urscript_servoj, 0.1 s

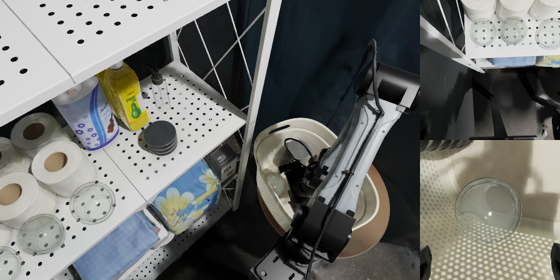R joints -71 152 30 46 -22 42, 133 -401 -213, 42 -9 -90, -84 33 -43, 97. L joints 21 63 90 -91 10 19, 194 247 309, 47 -2 -88, -1 -100 2, 98. Camera 38 2 599, 40 -35 -85, -66 -75 0
servoj([-1.2364, 2.6491, 0.5155, 0.8053, -0.3781, 0.7361]) # right
rq_move(3) # right
servoj([0.3655, 1.1005, 1.5684, -1.5851, 0.1808, 0.3242]) # left
rq_move(0) # left

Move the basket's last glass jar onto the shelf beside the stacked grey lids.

servoj([-1.1701, 2.7883, 0.6156, 0.8694, -0.3610, 0.8019]) # right
rq_move(0) # right
